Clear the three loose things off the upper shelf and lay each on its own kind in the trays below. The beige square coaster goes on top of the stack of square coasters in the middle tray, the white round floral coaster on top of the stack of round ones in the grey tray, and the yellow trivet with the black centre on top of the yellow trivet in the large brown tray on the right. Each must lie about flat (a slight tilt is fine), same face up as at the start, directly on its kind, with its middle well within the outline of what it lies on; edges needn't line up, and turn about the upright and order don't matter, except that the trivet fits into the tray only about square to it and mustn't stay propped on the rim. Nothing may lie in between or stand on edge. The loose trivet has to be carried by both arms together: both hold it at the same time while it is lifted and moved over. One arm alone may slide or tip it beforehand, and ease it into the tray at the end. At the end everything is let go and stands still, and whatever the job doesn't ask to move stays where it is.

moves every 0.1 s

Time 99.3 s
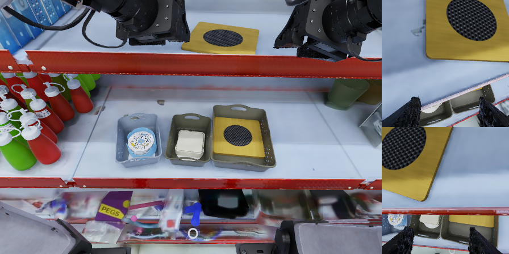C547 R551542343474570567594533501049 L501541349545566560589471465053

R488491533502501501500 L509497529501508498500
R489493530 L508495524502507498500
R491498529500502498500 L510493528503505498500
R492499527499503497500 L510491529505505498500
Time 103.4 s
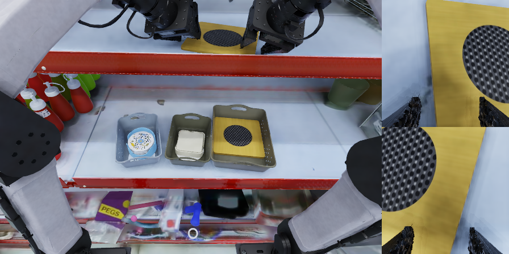C547 R541551360478581555596528496049 L507551373549567556586471459053

R499500502505501501500 L500505498
R500503502504501501500 L500508498
R500506501503501501500 L500511498
R500507501 L500511498
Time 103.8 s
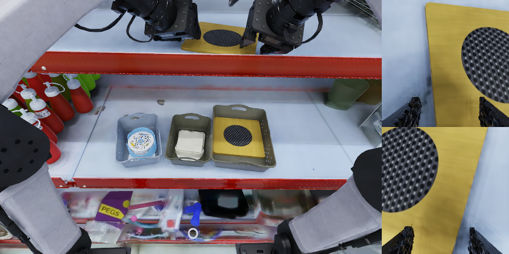C547 R540551361478579558596529497049 L507551373550564558586471458053

R500507501 L499511499
R500507500 L499512498497499501500
R501507500 L499512498497499501500
R501507499 L499512497496499501500
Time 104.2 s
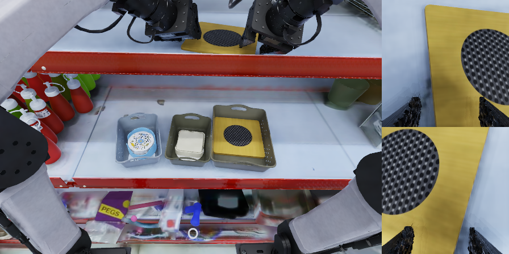C547 R540551361478578559596529498049 L507551373551563559586471458053

R501507499 L499512497496499502500
R501507499 L499512497496499502500
R501507498 L498511497496499502500
R501507498 L497511497496499502500
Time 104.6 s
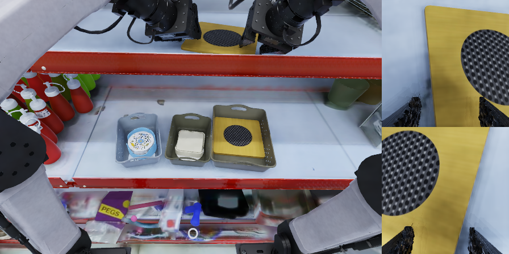C547 R540551361478577560595530498049 L507551373551562559586471458053

R501507498 L497511498496499502500
R501507498 L498511498496499502500
R496506499498499501500 L503510495495501501500
R492505500498498502500 L508509492495502500500
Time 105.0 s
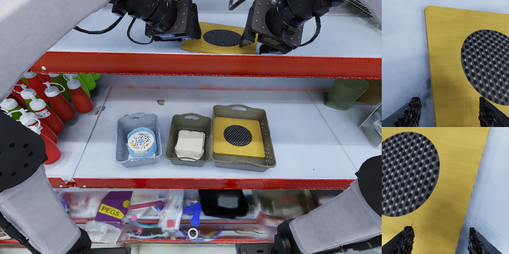C547 R540551362478576560595530498049 L507551373551562559586471458053

R485504501499496503500 L515508489495505499500
R479502503499494505500 L522506485494507498500
R475501504500493506500 L529505481494509496500
R472499506500492508500 L532504480494511495500
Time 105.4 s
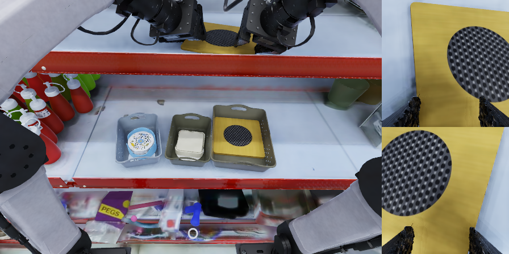C547 R537551362476576560595531500049 L511551372553562558584469455053

R475493507501492507500 L528500483494510496500
R473488507501491508500 L528495482494510495500
R471482509504489509500 L530491482494507494500
R469477509507486509500 L532487481495505493500
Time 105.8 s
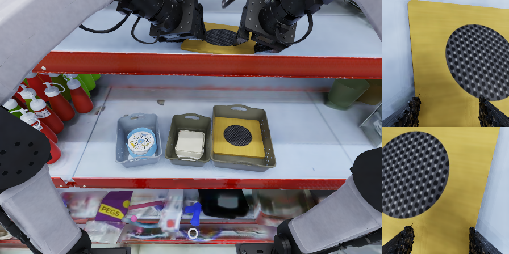C547 R537551363477577559595530498049 L510551371551564557585469458053

R469479509512483510500 L532487481497498492500
R469480510516481510500 L532488482500493491500
R469483510520479511500 L531489481501489490500
R468486509522477512500 L531490478501488489500
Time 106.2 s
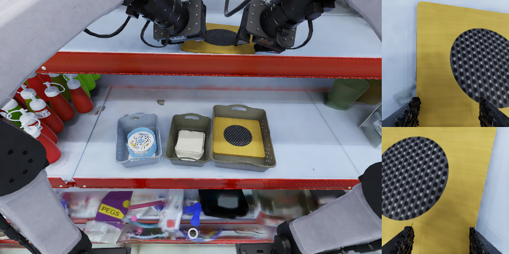C547 R538551364474572565595530505049 L510551371539564566592471473053

R467486508518479511500 L530490479500494488500
R466490508512481510500 L531491483500500488500
R466494505506482510500 L531493485499506489500
R466497501504483510500 L532494485499509490500
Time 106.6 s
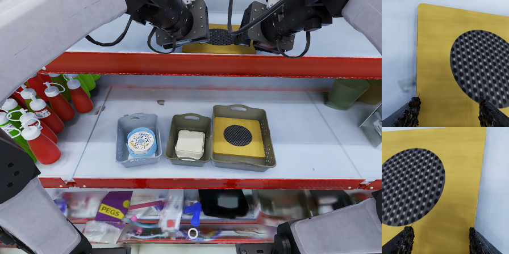C547 R538551366472565571595529511049 L510551370533562571594470483053

R466497499504483511500 L533496485499510490500
R466498497503483510500 L533496485499511491500
R466497496501483510500 L533496485499511491500
R466498496500483510500 L533496485498511492500
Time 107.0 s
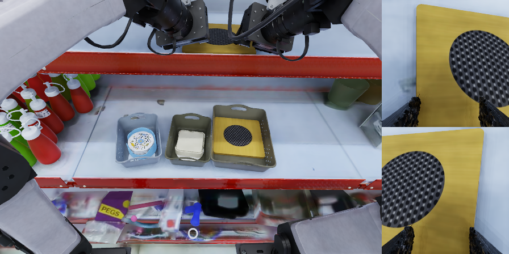C547 R538551367472562573595529512049 L510551370533561572594470483053

R466498496500483510500 L533496485498511492500
R466498496500483510500 L534496485498511492500
R466498495499483510500 L533496485498511492500
R466498495499483510500 L534496485498512492500
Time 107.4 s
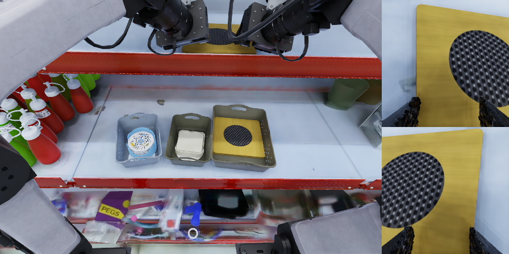C547 R538551367472562573595529512049 L510551370532561573594470484053

R466498495499483510500 L534496485498512492500
R466491494500482510500 L535490484498512492500
R465486494500482510500 L535485484498511491500
R464476493500481510500 L537477483499511491500
R464467492501480510500 L539469484500510490500
R464458490503480511500 L540460485502510489500
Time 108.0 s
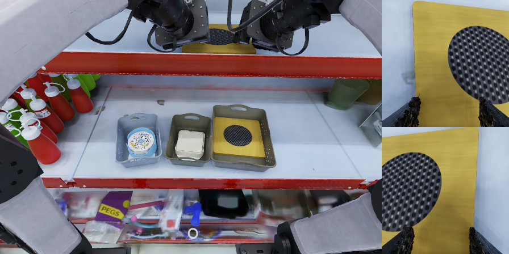C547 R537550368471565570595529512049 L509550368530565570595471486053

R463450489506479512500 L542453486505510487500
R462450486507479512500 L542453485506511486500
R462456484507478512500 L543455485506511486500
R463468477504479512500 L543462481506511486500
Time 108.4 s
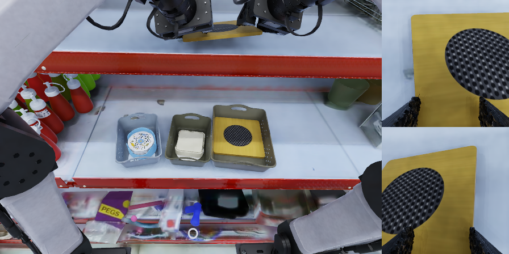C547 R538541367470563572595529514049 L510544365528566570595472488053

R464477472503480511500 L542466478506512485500
R465481464502480511500 L541469470506512485500
R466479455503480511500 L541467462506512484500
R466478448503480511500 L540465455506512483500
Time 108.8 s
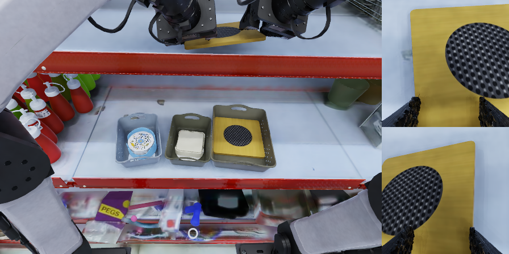C547 R538541361470565570595529513049 L511546359525569568596475490053

R466477446503480512500 L539462454507512481500
R466480448503480511500 L537463457506511481500
R466482451503481511500 L537465460506510482500
R467488459502482511500 L536471469506509482500
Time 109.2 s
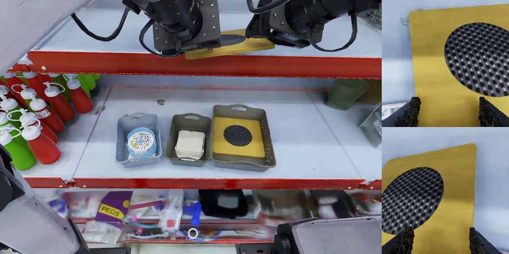C547 R539540349469565569594529516049 L511545346526569568596474489053

R468494467501483511500 L535478476505509482500
R469501476499483510500 L534485485503509482500
R471504483499485510500 L534492491501510483500
R472498487500485510500 L535490493501510484500
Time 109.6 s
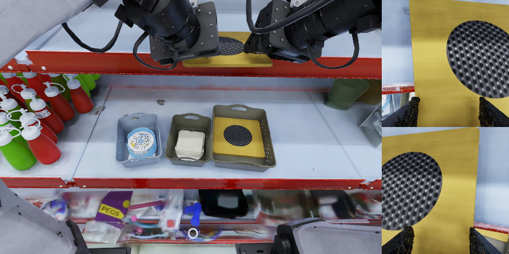C547 R538546345468568566594530516049 L510546343527568568596473489053

R472488489503485511500 L536487494501510485500
R478484491504488509500 L529480497503508486500
R484484493504490508500 L522479497503506487500
R492484494504493506500 L511480498503504490500
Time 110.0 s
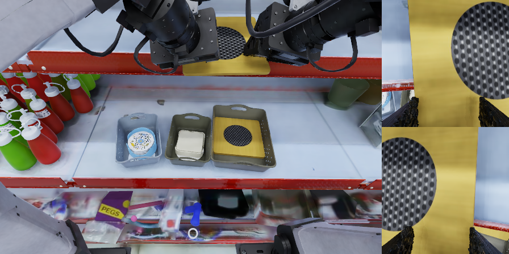C547 R538546344467568565594530516049 L510548343527569568596474489053

R501484496504496504500 L500480499503501492500
R509484497504498501500 L489480500504499495500
R515484498505500498500 L479480500504496498500
R513482492510495494500 L480480494508502502495
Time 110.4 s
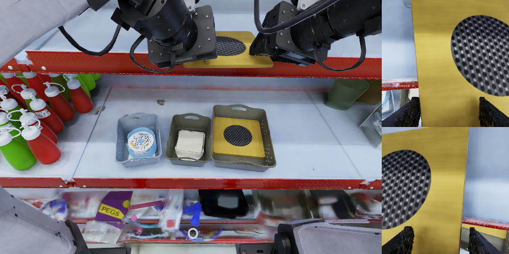C547 R542546344469568566594530514049 L509547342528569567595472489052

R507482485514488490500 L483481489511509506495
R502482478517483487500 L487482484514515509500
R501482474519480486500 L492479484517517510500
R500483476520479485500 L497477486519519510500
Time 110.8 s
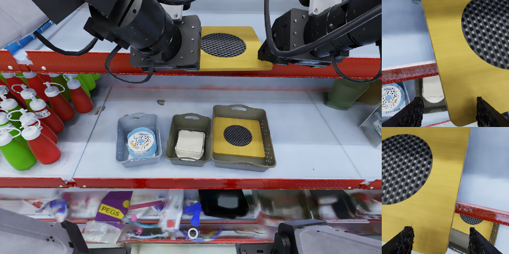C547 R544545339469565569595517527049 L504547337529568568596483476048

R499483480521479484500 L501476486520520509500
R497484483521479484500 L501474489521520509500
R496482486522479484500 L501472490522519508500
R496481490524479483500 L502470493524519507500
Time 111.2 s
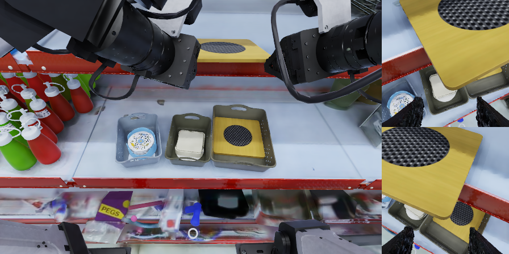C547 R545545332467562571590498543049 L504548331534565568589500455048

R495480493525479483500 L502469494524519506500
R494479495526480483495 L502469497525519506500
R494478496526480483495 L503468498525519505500
R493478498527481483500 L504469498525520505500
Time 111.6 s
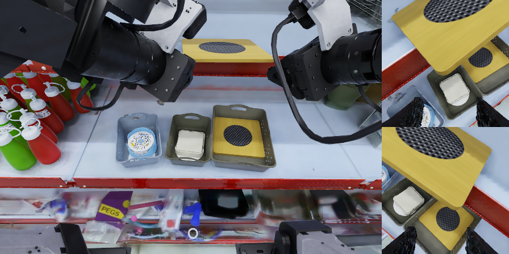C547 R545546329464557574580477556045 L502549329539560570578518441048

R493478499527481482500 L505469499525520504500
R492479500527481482500 L505468500525520504500
R492478500528482482500 L505468501525520504500
R492478501528483482500 L505468503526519503500
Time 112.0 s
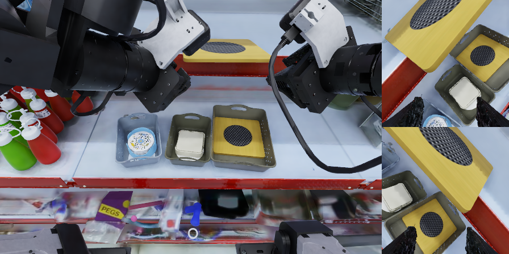C547 R545547329462551578565455561045 L502549328546555570562536431048

R492478502528483482500 L505468503527519503500
R492477502529483481500 L505468503527519503500
R492478503529484481500 L505466503528520503500
R491478502529484481500 L505465503529519503500
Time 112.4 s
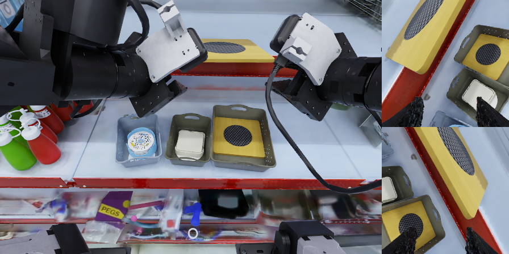C547 R544548329461544581548435559045 L502551329553550569545552428048

R491476502530485481500 L505466503529519503500
R491476502530485481500 L506465503530519502500
R490476501530485480500 L505464503530519502500
R490475501530486480500 L505464503531519502500
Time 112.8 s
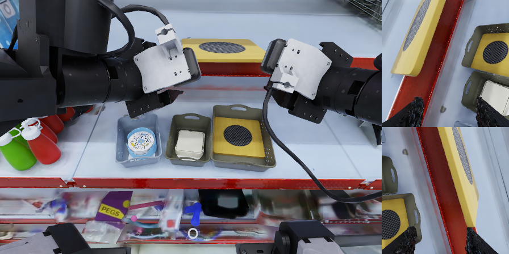C547 R543549330459537583528418550044 L501553331559544567528567432048

R489475500530486480500 L505463502532519502500
R491475500530487480500 L506464501533519503500
R492476500530488480500 L506463500534519503500
R493474499525491485500 L506463500534519502500
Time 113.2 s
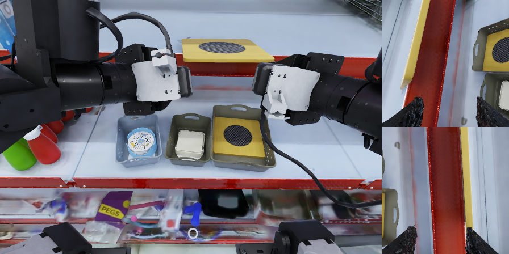C547 R542550331457530585507407537044 L501554332567537565511581442048

R493473498520493491500 L504463500535518502500
R495472497516495495500 L504463499535517502500
R497475498513497497500 L504463498536517502500
R498477497512497498500 L505461497530513500500
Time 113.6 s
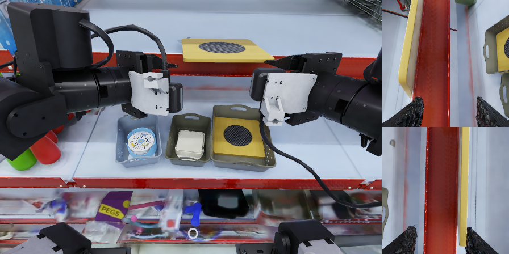C547 R541548331455527585501405531044 L500555334573529561499591458048

R498478497511497499500 L505461495524510498500
R498480497509498500500 L505461494519507496500
R497485497506498500500 L502464495515504496500
R498490498504498501500 L501467497513503495500
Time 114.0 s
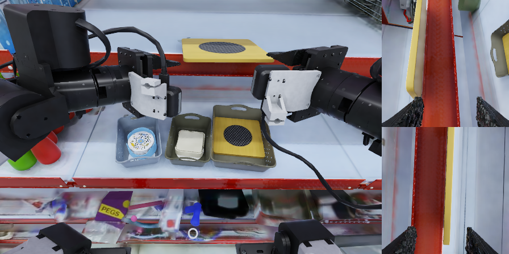C547 R541545331454521586499403524044 L502553334577525559495594466048

R499493498 L500468497512502495500
R499495498 L500470498511501495500
R500497499 L500475498508501496500
L500482499506500498500
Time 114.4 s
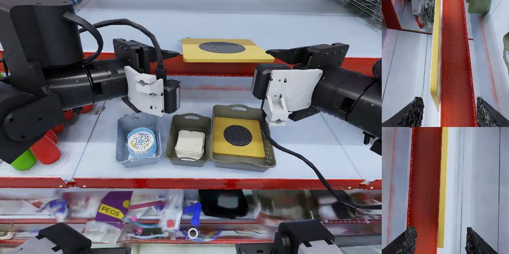C547 R540543330452519586500402522044 L502547333578518560498596474048

L500489500503500499500
L499495500
hold
hold
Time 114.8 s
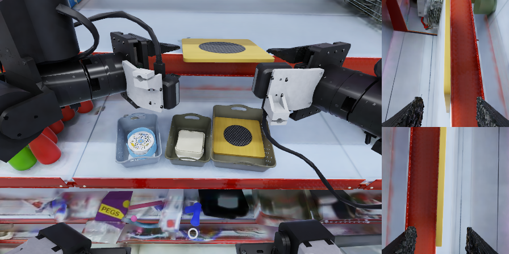C547 R540543330453519586500402521044 L502544333579515560499597476048

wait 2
L499502500
L499502500
R497502506 L504502504
R493503511 L510503508
R490504518 L513504512
R490507523 L514504513
R494508525498504500500 L513503513
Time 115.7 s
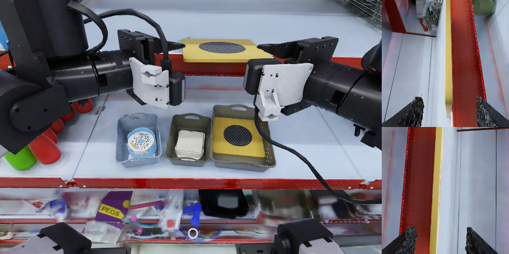C547 R536542333449518584499402520044 L505545335579517559498597475048

R499509520498505500500 L509501510
R500510517498505500500 L508497509501497499500
R499510515498504500500 L508497509502497498500
R498511515497503500500 L510499510
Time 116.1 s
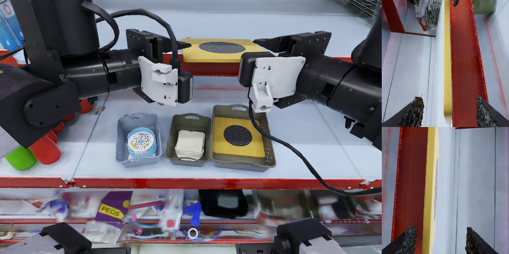C547 R535541336450517585499402519044 L507545337579517559498597476048

R498513515497503500500 L508501510
R498514515497503500500 L508503510499498499494
R497513515497503500500 L509502510499498499494
R498514514497503500500 L509501509
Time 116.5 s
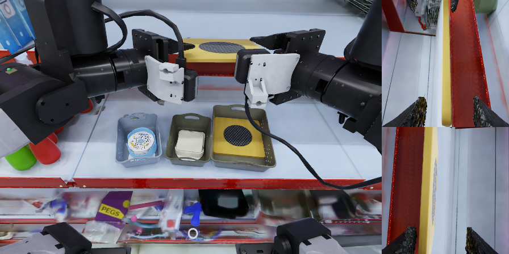C547 R534541338450517585499402519044 L508546339578517560497597476043

R499515513496504500500 L507500506
R500514510497504500500 L504499505
R501513508497503500500 L503499504
R501514508497503500500 L503500504
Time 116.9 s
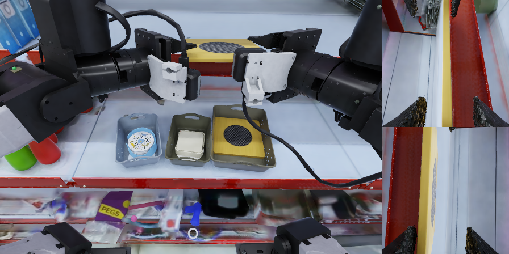C547 R533542339450517585499402519044 L509546339578517560497597476043

R501514508496503500494 L503500504499499499494
R501512507497503499494 L503500503499499499494
R501507505498502500488 L502500502499499499488
R500503502499501500488 L501499501500499499488
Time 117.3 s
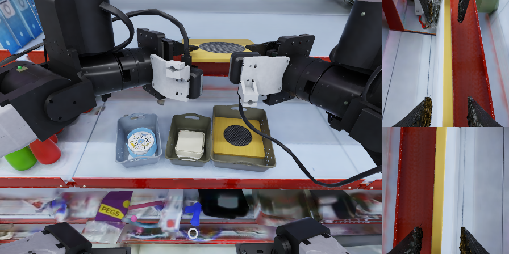C547 R534545341452520586499403522032 L510546340578516561498597476030

R500500500500500500488 L500500501500500499488
R500499500500500500488 L500501500500500500488
R500499499500500500488 L500502500500500500488
R500499499500500500489 L500502500499500501490
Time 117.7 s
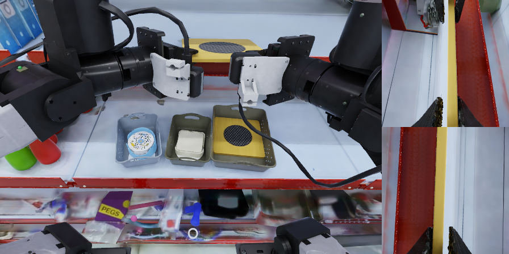C547 R534545341453520586500403523014 L510545340578515561499597476012

R499499499500499500492 L500503500499500501492
R499499499500499500494 L500503500499500501494
R499499499500499500495 L500502499499500500495
R499499499500499500495 L500502499499500501495
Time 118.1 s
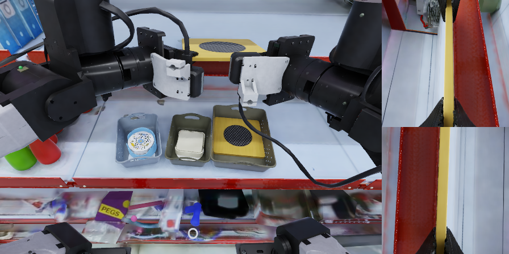C547 R534545341453520586500403523007 L510545341578516561499597476007

R499499499500499500495 L500502499499500501495
R500499500500500500504 L500502499499500500504
L500502499
hold
hold
L500502499
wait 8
L500502500
hold
hold
hold
hold
L499502500
hold
hold
hold
hold
hold
hold
R498494496499500500500 L498496497498500501500
R496488493497499500500 L496490493497500501500
R492480488495499500500 L492481488495500501500
